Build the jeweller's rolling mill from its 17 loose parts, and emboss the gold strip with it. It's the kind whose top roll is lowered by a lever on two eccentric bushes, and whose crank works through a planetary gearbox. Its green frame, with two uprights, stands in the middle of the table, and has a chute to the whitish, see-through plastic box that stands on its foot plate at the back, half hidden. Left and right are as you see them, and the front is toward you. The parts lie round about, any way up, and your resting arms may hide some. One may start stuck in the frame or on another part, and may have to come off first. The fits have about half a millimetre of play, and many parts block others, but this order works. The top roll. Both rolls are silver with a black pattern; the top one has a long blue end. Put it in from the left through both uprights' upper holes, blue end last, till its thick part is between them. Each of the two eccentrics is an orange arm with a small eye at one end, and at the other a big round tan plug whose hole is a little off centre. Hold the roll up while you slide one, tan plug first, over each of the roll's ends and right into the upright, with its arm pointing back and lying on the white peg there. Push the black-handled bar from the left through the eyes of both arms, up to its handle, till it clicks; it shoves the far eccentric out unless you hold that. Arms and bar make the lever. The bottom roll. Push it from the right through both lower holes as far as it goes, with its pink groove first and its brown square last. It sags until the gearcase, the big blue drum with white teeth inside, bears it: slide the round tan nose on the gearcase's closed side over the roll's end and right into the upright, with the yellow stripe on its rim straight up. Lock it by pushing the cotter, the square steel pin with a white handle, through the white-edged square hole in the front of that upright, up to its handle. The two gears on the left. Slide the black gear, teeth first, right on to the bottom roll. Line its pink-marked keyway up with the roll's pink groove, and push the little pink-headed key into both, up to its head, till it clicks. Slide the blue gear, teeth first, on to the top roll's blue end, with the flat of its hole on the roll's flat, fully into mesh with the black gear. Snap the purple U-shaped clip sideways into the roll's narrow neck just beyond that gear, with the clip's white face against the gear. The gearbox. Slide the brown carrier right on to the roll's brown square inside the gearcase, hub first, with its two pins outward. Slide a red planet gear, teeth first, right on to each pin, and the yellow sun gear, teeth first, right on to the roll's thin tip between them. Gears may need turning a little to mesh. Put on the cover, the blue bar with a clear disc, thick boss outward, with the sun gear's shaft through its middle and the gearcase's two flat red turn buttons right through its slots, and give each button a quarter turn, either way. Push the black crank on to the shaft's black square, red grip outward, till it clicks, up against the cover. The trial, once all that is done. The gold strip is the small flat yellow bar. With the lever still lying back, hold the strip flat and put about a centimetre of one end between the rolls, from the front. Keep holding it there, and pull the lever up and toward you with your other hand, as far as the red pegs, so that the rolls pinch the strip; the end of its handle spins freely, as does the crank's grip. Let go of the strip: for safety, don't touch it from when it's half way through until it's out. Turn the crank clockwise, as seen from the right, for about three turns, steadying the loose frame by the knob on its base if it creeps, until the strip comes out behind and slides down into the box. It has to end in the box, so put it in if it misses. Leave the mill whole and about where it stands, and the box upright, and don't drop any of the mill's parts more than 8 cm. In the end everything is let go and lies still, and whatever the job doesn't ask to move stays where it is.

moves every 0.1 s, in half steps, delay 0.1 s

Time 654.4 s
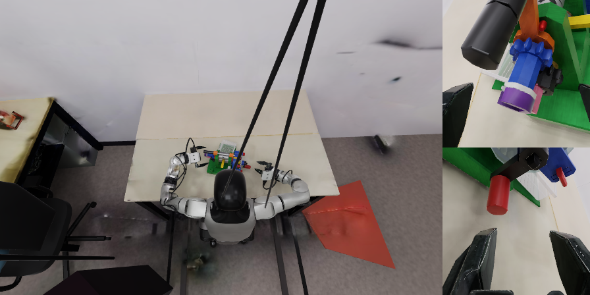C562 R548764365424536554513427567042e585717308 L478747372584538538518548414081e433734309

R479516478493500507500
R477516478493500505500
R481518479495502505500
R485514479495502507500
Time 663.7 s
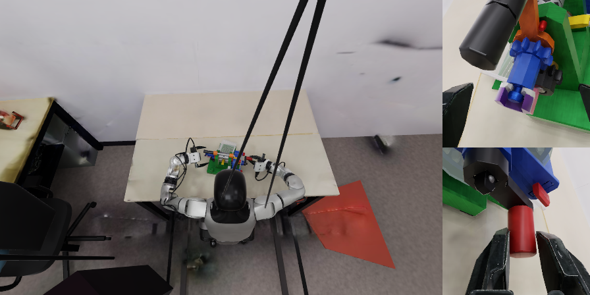C562 R539764374424536554516429569020e582720314 L478747372584538538518548414081e433734309

R486536461495496503490e501526482
R488520474497496506490
R489506480
R488508474
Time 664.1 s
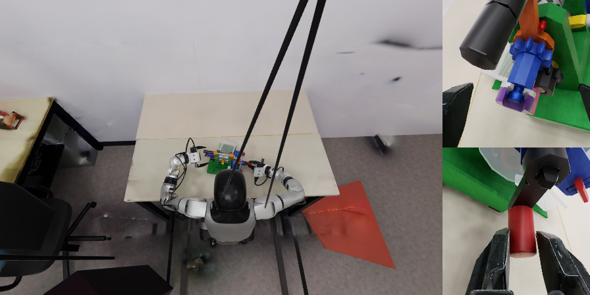C562 R538768370423537553515430570020e582723312 L478747372584538538518548414081e433734309

R489508470
R488506474
R490508474
R489508472
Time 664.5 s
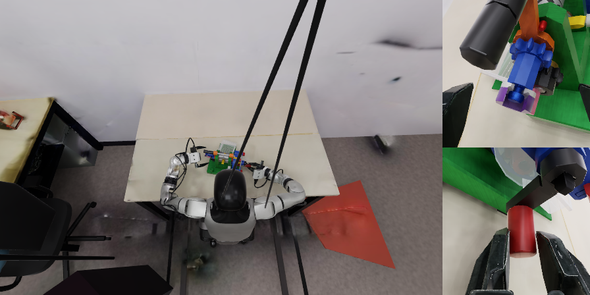C562 R537769367423536553515429569020e583723310 L478747372584538538518548414081e433734309

R491508472
R490506478
R491506482
R492506485495498503490
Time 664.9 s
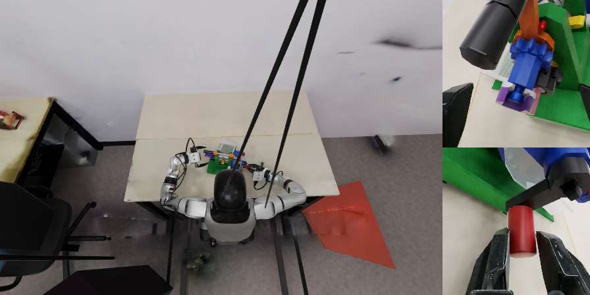C562 R537770366423536553515429569020e583723309 L478747372584538538518548414081e433734309

R492506485495498503490
R492506485495498503490
R492506485495498505490
R492506485495498505490
